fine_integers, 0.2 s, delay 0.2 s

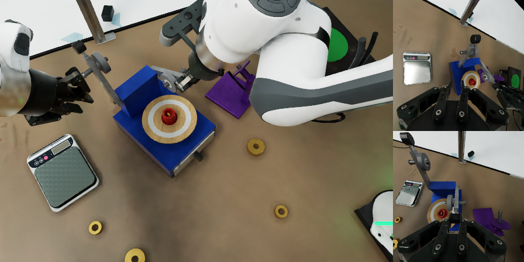R 498 -144 250, 40 15 -90, 36 -93 1, 23. L 505 97 302, 25 -37 -90, 13 -91 40, 30. Camera 136 4 788, 39 -18 -90, -42 -91 0
49849,-14408,25016,-29417,-5554,-6604,2322,50451,9710,30213,27135,2449,3111,2986

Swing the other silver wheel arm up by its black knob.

53048,-13112,29066,-29126,-5491,-7343,9,50545,9262,28518,26409,1521,784,2967
